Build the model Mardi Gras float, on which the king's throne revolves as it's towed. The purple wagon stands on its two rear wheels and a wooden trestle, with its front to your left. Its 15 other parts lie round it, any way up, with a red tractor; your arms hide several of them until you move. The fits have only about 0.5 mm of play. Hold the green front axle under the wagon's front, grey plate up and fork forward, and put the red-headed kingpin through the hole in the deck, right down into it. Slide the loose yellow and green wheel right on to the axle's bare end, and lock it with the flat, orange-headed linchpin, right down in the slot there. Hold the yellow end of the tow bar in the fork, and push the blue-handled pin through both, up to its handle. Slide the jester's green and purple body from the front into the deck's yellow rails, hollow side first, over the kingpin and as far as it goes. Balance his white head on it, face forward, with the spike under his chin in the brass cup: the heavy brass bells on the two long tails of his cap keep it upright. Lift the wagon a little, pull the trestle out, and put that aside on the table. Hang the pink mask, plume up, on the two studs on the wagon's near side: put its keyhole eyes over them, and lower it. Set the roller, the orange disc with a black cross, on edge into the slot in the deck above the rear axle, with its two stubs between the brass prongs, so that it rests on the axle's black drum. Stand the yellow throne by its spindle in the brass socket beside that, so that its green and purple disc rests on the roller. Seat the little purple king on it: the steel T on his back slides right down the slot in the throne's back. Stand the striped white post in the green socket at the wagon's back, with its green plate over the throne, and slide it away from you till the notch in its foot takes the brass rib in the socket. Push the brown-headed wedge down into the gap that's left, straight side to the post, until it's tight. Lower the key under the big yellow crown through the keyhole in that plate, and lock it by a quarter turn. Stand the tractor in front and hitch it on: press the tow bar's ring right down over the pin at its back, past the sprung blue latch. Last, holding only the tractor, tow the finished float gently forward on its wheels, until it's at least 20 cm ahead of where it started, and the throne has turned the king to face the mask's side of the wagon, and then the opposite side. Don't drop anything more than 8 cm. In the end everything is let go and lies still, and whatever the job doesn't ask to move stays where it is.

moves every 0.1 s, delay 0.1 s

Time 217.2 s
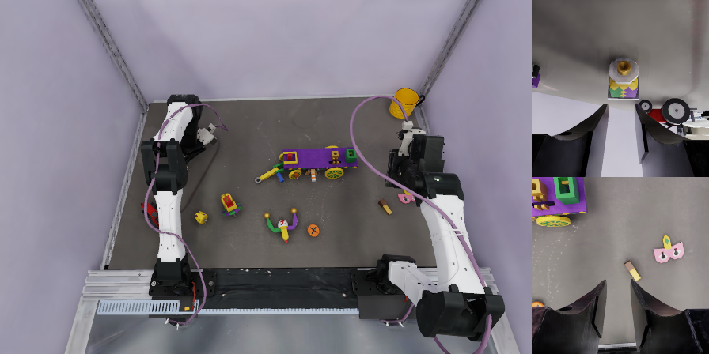C560 R583693357503575566600501494026 L412725393476595480568502426027

R498506490495500500500
R499503494
R500500498
hold
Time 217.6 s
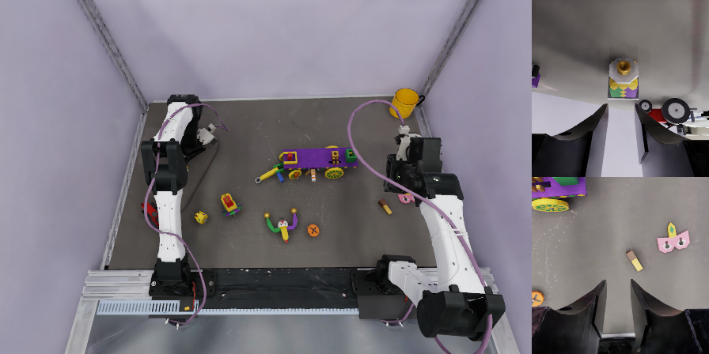C560 R582695353502579561600502495026 L412725393476595480568502426027

R502499501
R502498502
R501498502
R501498502
R501498502
R501498502
R501498502
R501498502
R500498502 L502506501500501499528
R500498502 L504510502500502499528
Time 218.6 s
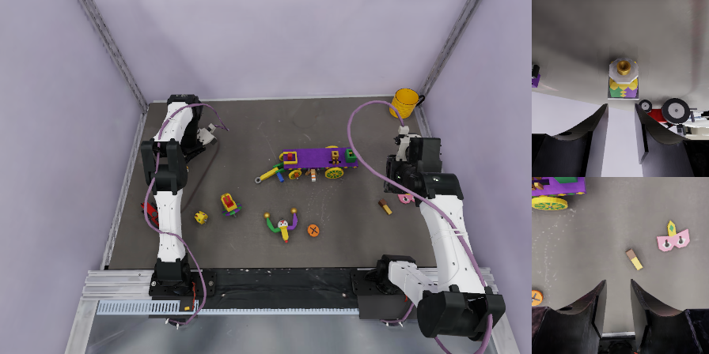C560 R583695353502579561600501495026 L412725393476595480568502426031

R500498502 L504510502500502499521
R500498501 L503510502
L501515501
L500519501
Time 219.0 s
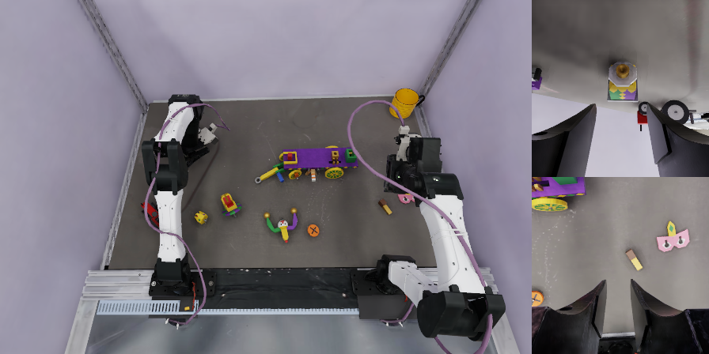C560 R583695353502579561600501494026 L413726393477596482567502426055

L500524501
L500525501
L500527500
L500529499
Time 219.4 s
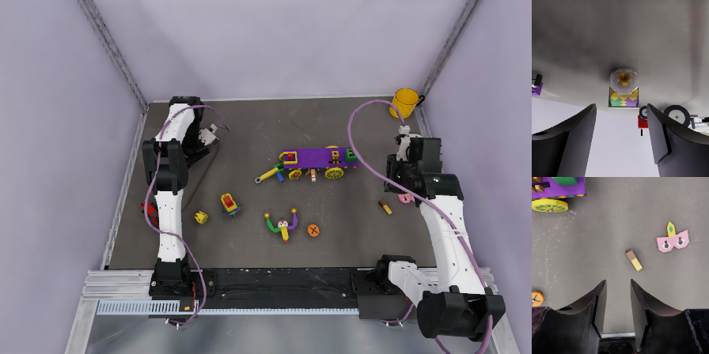C560 R583695353502579561600501494026 L413728394477596482567503426055

L500528497
L500526496497501500500
L500523496497501500500
L500518497
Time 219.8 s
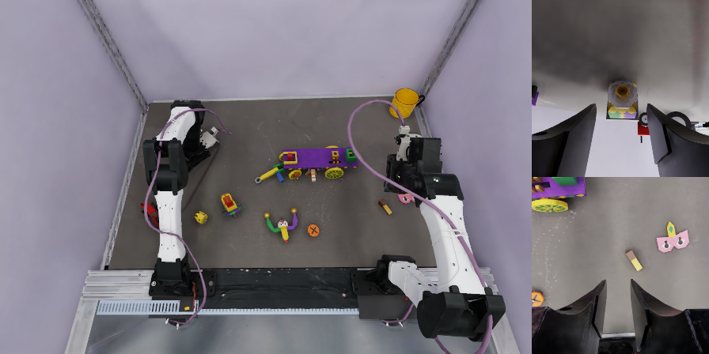C560 R583695353502579561600501494026 L413732393477596482567502426055

L500517498
L500516497497501500500
L500515497497501500500
L500515497497501500500
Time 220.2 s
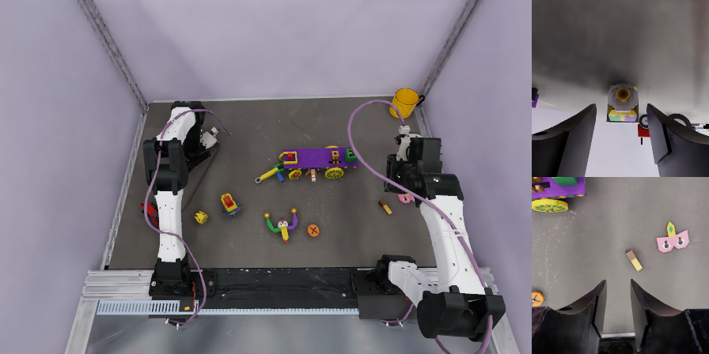C560 R583695353502579562600501494026 L413732394477596483567503426055

L500514496497501500500
L500512497497501500500
L500509498
L500504500
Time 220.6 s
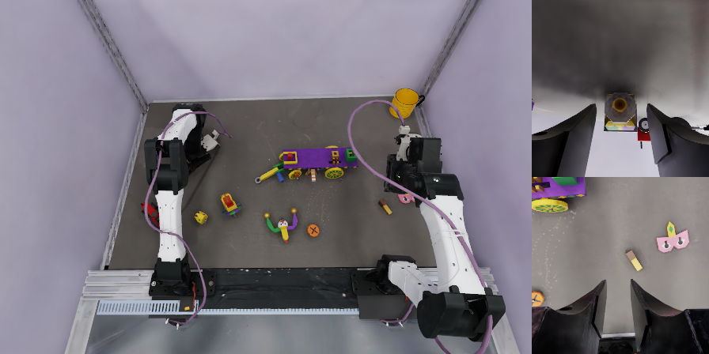C560 R583695353502579562600501494026 L413736393477595481567501426055

hold
L500497500
L500497500
L500498500
L500498500
L500498500
L500498500
L500498500
L500498500
L500498500
R499500501499502502474 L500498500500499500460
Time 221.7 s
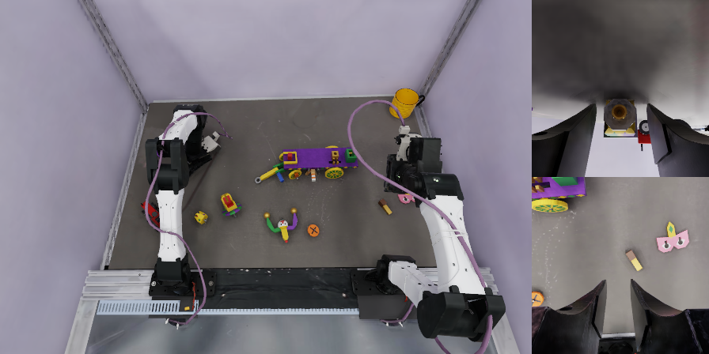C560 R583695353502579562600501494026 L413737393477595480566500425055

R498499502498504504474 L500498500500499500460
R497499504497507507484 L500498500500499500460
R496498506496509508500 L500498500500499500471
R495500506493512510500 L500497500500500500471
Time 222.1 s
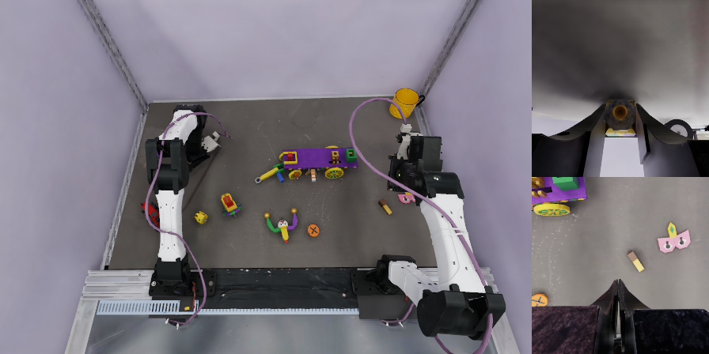C560 R582694354502579562600503492000 L413737393477595480566500425030

R495501506491515512500 L500497499499500500471
R494501509489520515500 L500494499
R493502512487524518500 L501490499500499499490
R491504518484530521500 L507491502502499496490
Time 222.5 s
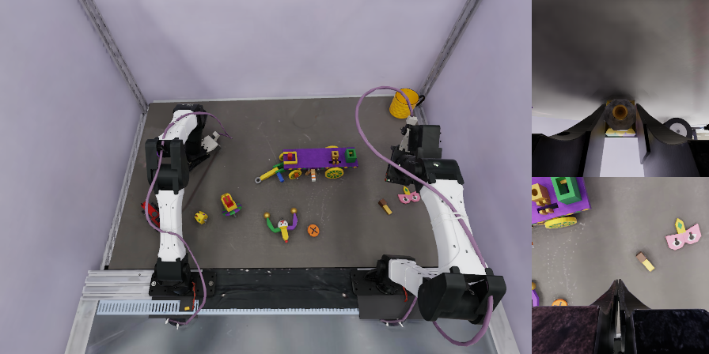C560 R581693359502582557597513477000 L413736393477595480566500425030

R490507522481535523500 L513492503505499493490
R490511527480539523500 L525492507510499487490
R490515528478541522500 L535491511514499483490
R491519528478543521500 L550487514520500475490
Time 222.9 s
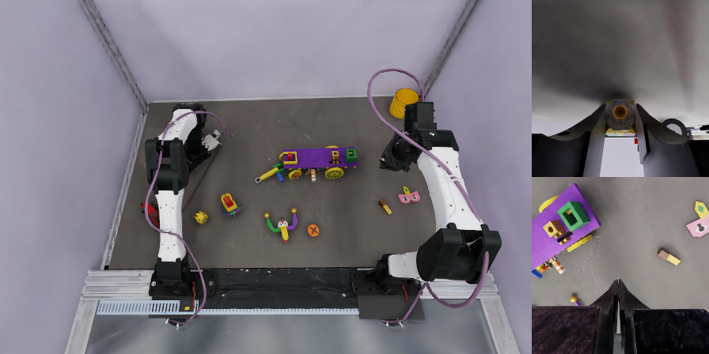C560 R579693370501589545581525447000 L417735392484597481567497426030

R492522528478543519500 L561485519524501470490
R493527527477544517500 L574481520527504462490
R494530527477545515500 L584476523530507457490
R496535527477544513500 L589472523531510454490
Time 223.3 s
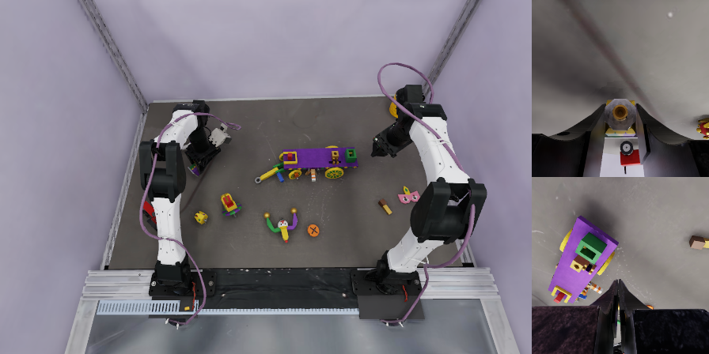C560 R577698383500596529550525417000 L432731393509600497565492424030

R497539525476543511500 L591467523532513453490
R497543521479537509500 L591464522532516453490
R498544517481531506500 L591461521531519453490
R496541505486520504500 L589458519531522454490
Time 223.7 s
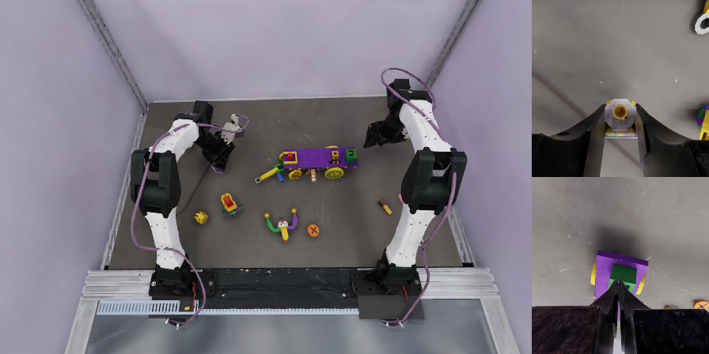C560 R576710396498599514514514402000 L455725394547587516552487416030

R494537499490510503500 L588454517530525454490
R493529492492504502500 L585454511529527455490
R493526488493502501500 L582452506528529457490
R494522486492501501500 L572458502524527462490
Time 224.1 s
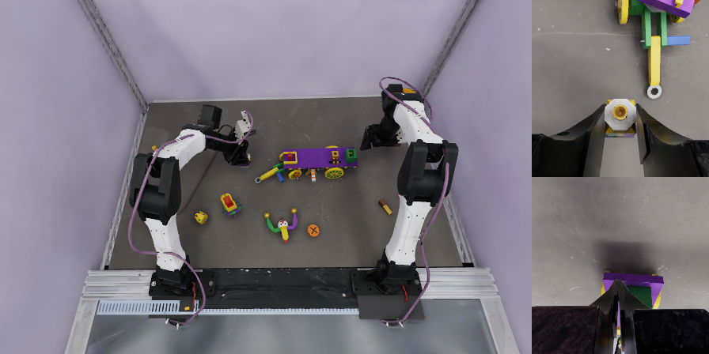C560 R576718400498600510502510400000 L478718396579559518530490405030

R494518484491500501500 L563463500520525467490
R495514486492500501500 L550478500514519476490
R495513486492500501500 L539494499508514483490
R495513486492500501500 L530504497503509490490
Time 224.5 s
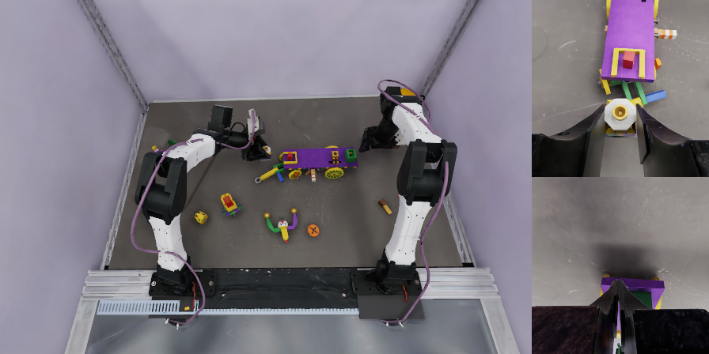C560 R576719399497600509502509400000 L496710396594534508509500400030

R495513486492500501500 L523507496501506494490
R496512486492500501500 L515504497501504495490
R497509487493500501500 L509501499502503496490
R499504490495500501500 L505499501503502496490
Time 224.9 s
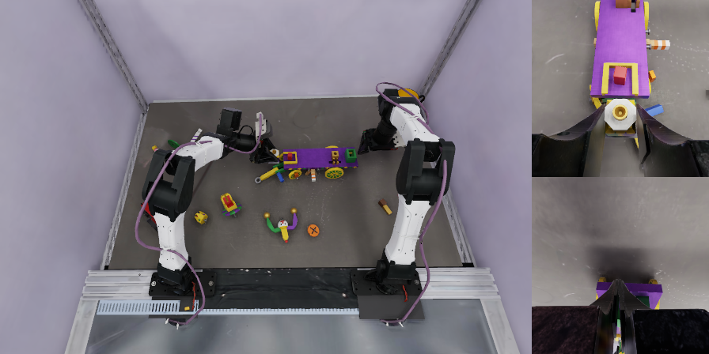C560 R575722398497600505502505400000 L502712394595531503504499400030

R499500494 L504500502503502496490
R500499497 L504500502503502496490
L503500501503502496490
L503501500502502497490
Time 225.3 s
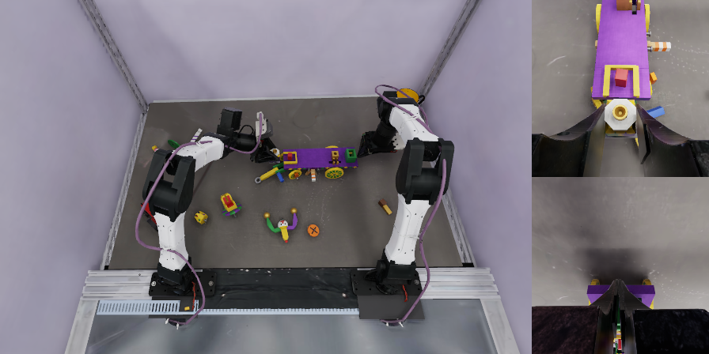C560 R574723396496600502502502400000 L502711395595530504504500400030

L502501499501502497490
hold
hold
hold
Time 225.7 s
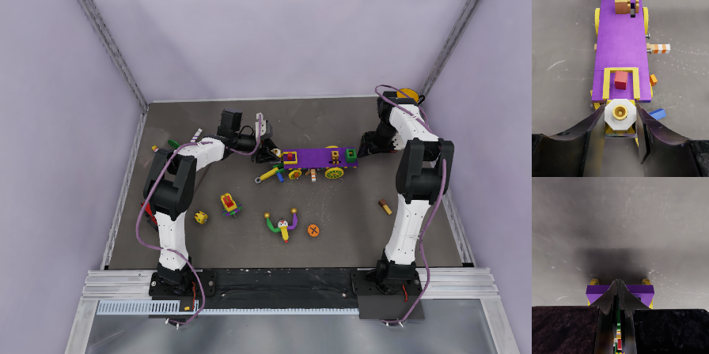C560 R574723396496600501502501400000 L503712394596528502502501400030

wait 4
R499499501 L501500501
L502500501
R498499500 L503500501
R497499500 L504500501
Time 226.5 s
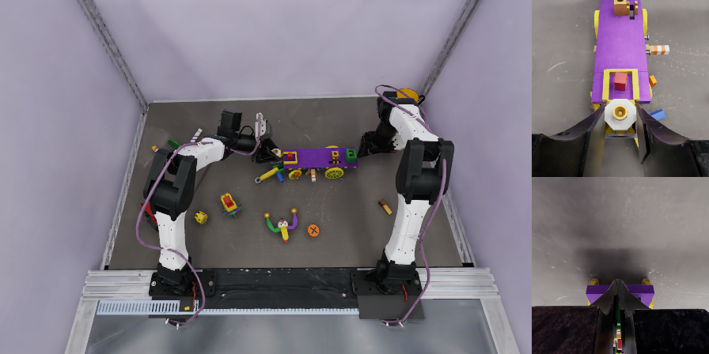C560 R574723396496600501502501400000 L503712394596527502502501400030

R497499500 L506500502
R496499500 L507499502
R496499500 L508499502
R496499499 L507497504
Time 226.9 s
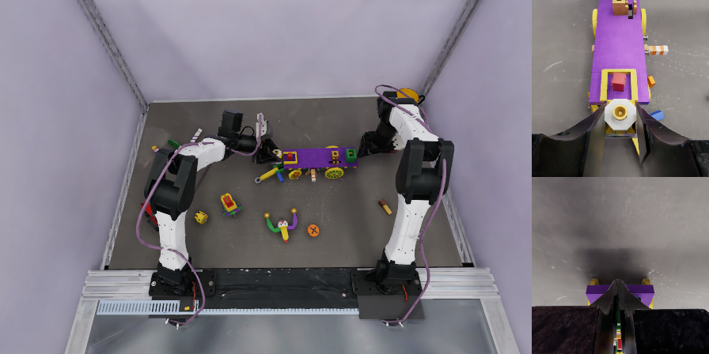C560 R574723396496600501502501400000 L504712394596527501502499400030

R497499499 L507497505503499501490
R497499500 L506497506503499501490
R498498501 L506498506503499501490
R498498501 L505499507503499500490
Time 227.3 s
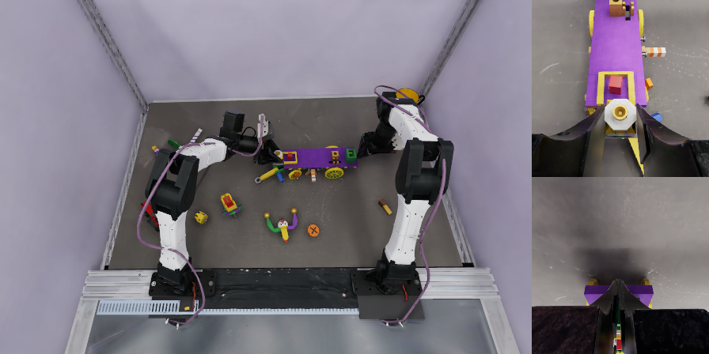C560 R574723395496600501502501400000 L505713393596527500501498400030

R498498501 L504500508504498500490
R498498501 L504500508504498500490
R499498501 L505501507504499501490
R500497502 L505502507504499501490
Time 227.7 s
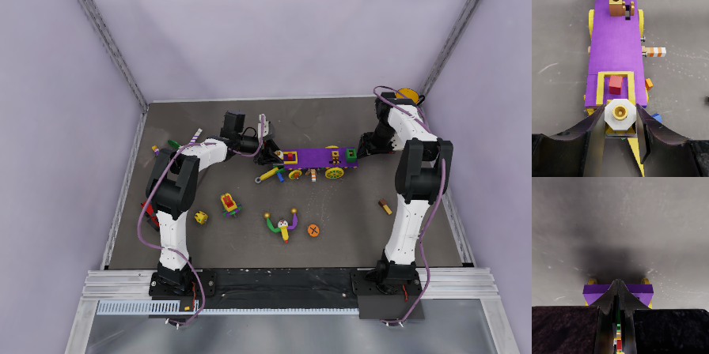C560 R573724395496600500502500400000 L505713393596527500501498400030

R500497502 L505501507504499501490
R500497502 L507500506503499501490
R500497501 L507497506504499501490
R500497501 L508496506504499501490
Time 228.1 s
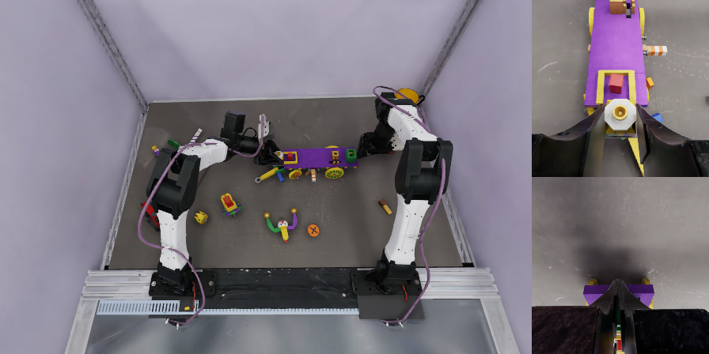C560 R573724395496600501502501400000 L505714393596527500501497400030

R500497500 L508495506504499501490
R500497500 L508495506504499501490
R500498500 L508495506504499501490
L508495506504499500490
L508495506504499500490
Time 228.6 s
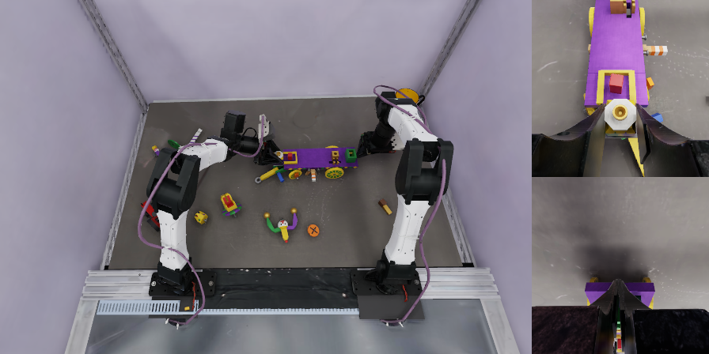C560 R573723395496600502502502400000 L505714393596528501502497400030

L508495505504500500490
L507495505505500500490
L506494504505501499490
L504495503504501499490
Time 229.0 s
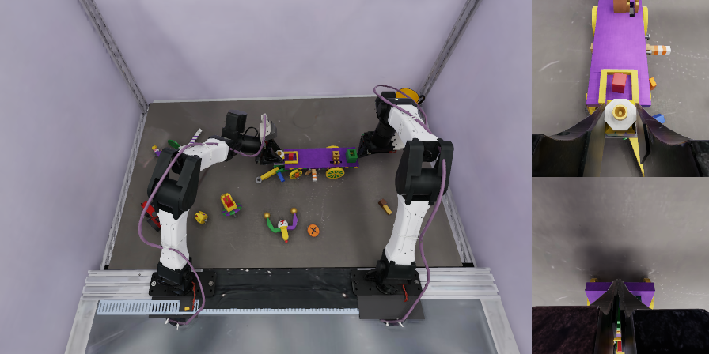C560 R574723395498600502502502400000 L506714394596529502503497400030

R498500500 L503496502503501499490
R498500500 L503496502503501499490
R497500500 L503496502503501499490
R497500500 L502496502503501499490
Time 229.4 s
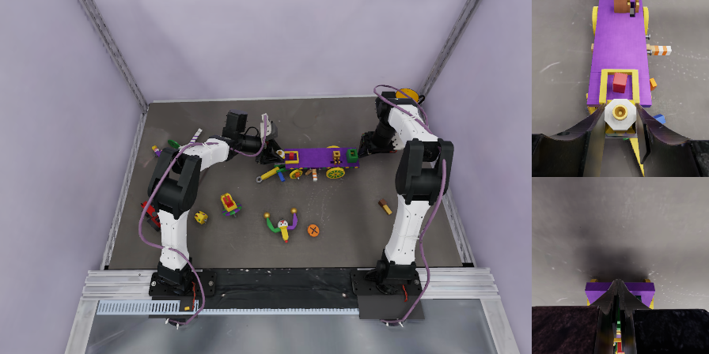C560 R574723395499600502502502400000 L507714394596529502503498400030

R497500500 L502496502503501499490
R497500500 L502496501503500499490
R497500500 L502496501
R497500500 L502497501
R497500500 L502497501
R497500500 L502497501
R497500500 L502497501
R497500500 L502497501
R497500500 L502497501
R497500500 L498499501
R497500500 L494501500
R497500500 L492501500
R498500500 L490501500
R498500500 L489501499
R498500500 L487501499
L486500499
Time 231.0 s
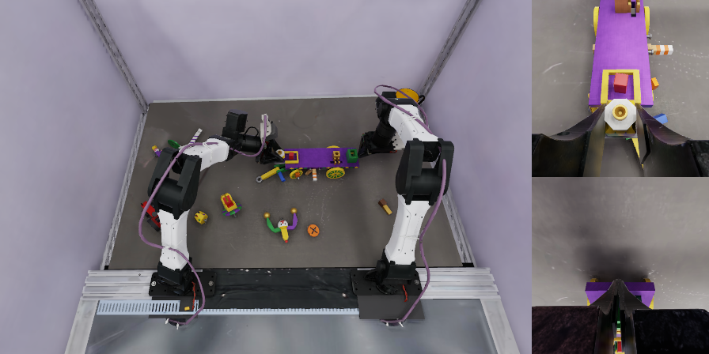C560 R574723395498600502501502400000 L507714395596529502502500400030

L485500499
L486500498
L487500497
R502501500 L488500496
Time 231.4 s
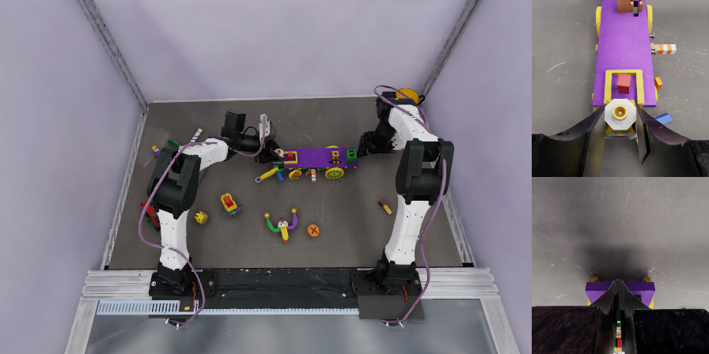C560 R573723395496600502501502400000 L506714396596529503502502400030

R502501500 L489500495
R503501500 L489500495
R503501500 L491499494496500500490
R503501500 L492499496496500500490
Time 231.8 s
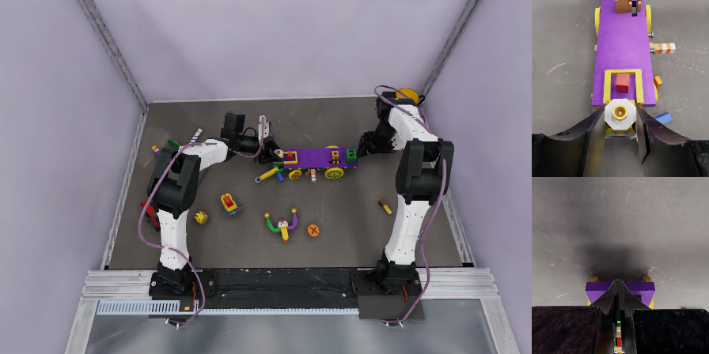C560 R573723395495600502501502400000 L505714395596527502501504400030

R502501500 L493497498497499501490
R502501500 L495499498497499501490
R502501500 L498501497497499501490
R502501500 L500503497
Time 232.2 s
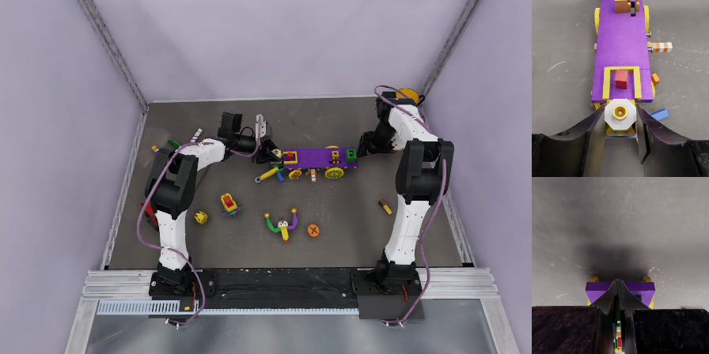C560 R573723395495600502501502400000 L503713395596527502502502400030

R503501500 L500504498
R503501500 L500503499
R503501500
R502501500
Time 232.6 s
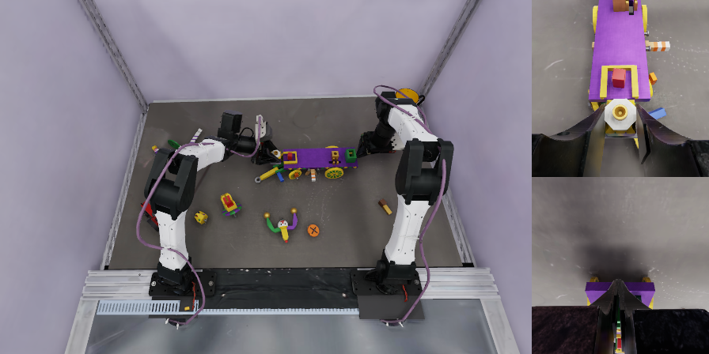C560 R573723395496600502502502400000 L503714394596527502502501400030

R502501500
R502500500
R502500500
R502500500
hold
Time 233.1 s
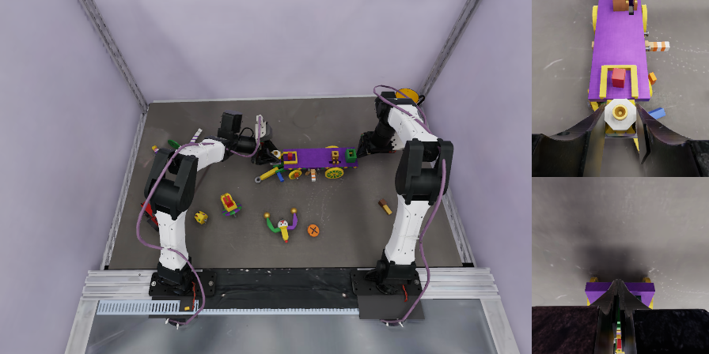C560 R573723395497600502502502400000 L503714394596527502502500400030

L502499501
L504496500
L504495501
L504493503
L504493503
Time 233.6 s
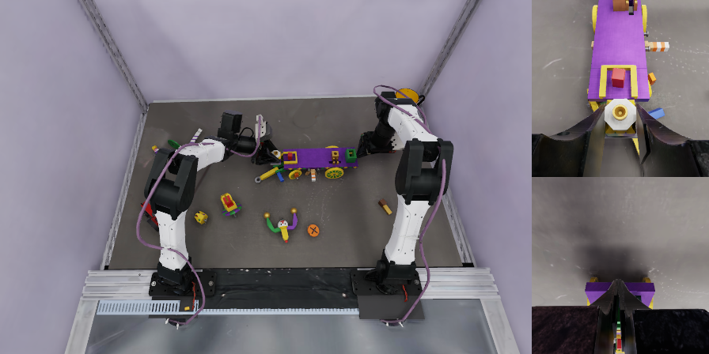C560 R573723395497600502502502400000 L503714394596527502502499400030

L504493503
L504493503
L504493503
L504493503
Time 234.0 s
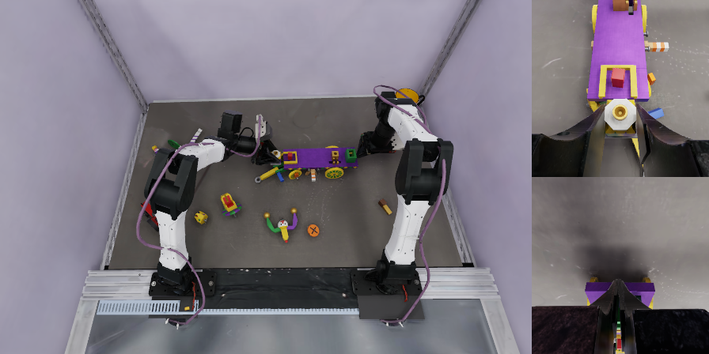C560 R573723395497600502502502400000 L503714394596527502502499400030

L504494503
L502495502
L501497501
hold
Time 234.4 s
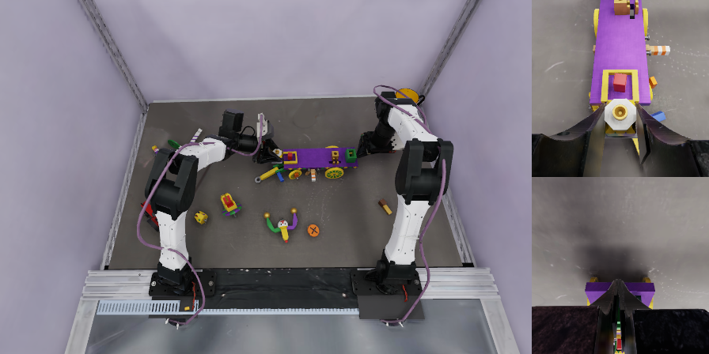C560 R573723395497600502502502400000 L504712394596528502502500400030

hold
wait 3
L499500502501500499490
L499499503501499497490
L499499503501499497490
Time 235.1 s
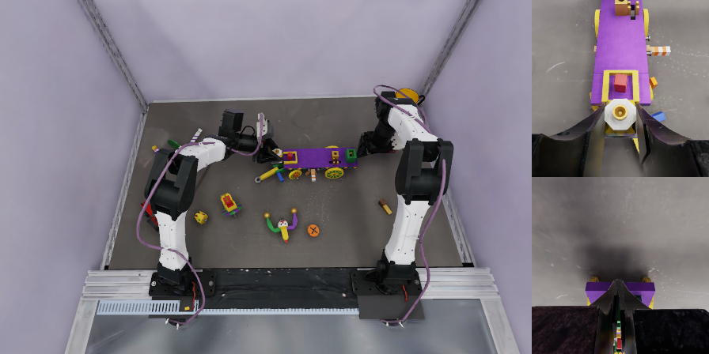C560 R573723395497600502502502400000 L504712395596528503503500400030

L499500502501499497490
L498503500
L497504498
L497505498
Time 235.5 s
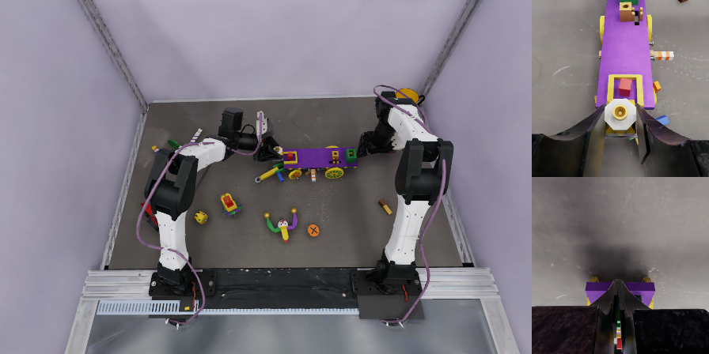C560 R573723395497600502502502400000 L505711396597526504504502400030

L497504498
L499501499
hold
hold
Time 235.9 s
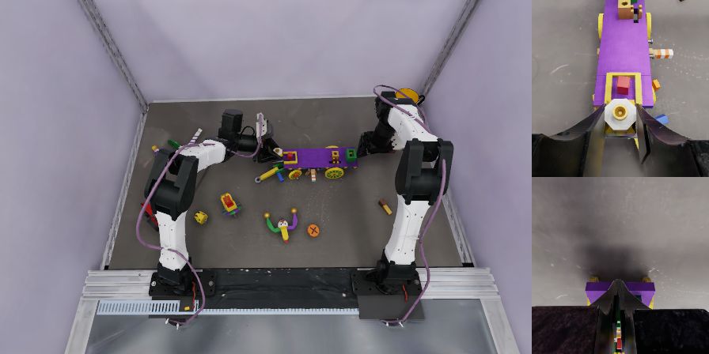C560 R573723395497600502502502400000 L505712395597525504504502400030

hold
hold
hold
hold
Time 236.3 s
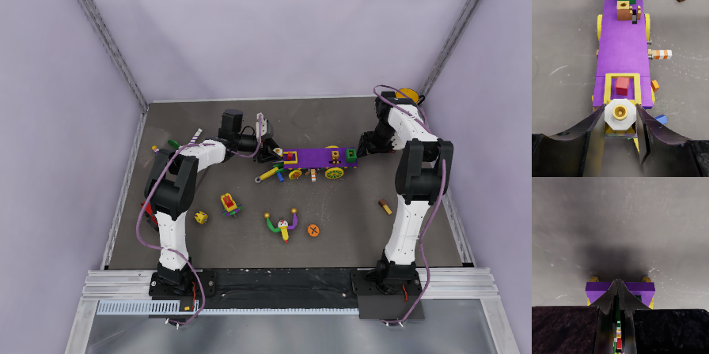C560 R573723395497600502502502400000 L505711395597525503503502400030

hold
L501501500
L504501499
L505501499
L506501499
L505502499501500500490
